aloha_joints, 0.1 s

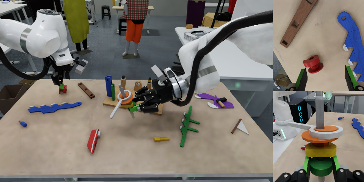R joints 40 3 -16 -137 88 107 -138, 368 9 147, -25 94 -24, 96 26 2, 40. L joints -37 2 27 -124 12 133 82, 574 349 113, 16 13 -98, -98 13 -14, 69. Camera -75 5 557, 79 -3 -61, -2 -100 2
[-0.642, 0.036, 0.472, -2.158, 0.214, 2.328, 1.435, 0.79, 0.694, 0.048, -0.282, -2.389, 1.532, 1.862, -2.409, 0.46]

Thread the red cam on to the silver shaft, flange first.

[-0.626, 0.138, 0.488, -2.079, 0.194, 2.330, 1.364, 0.78, 0.694, 0.048, -0.282, -2.389, 1.532, 1.862, -2.409, 0.00]
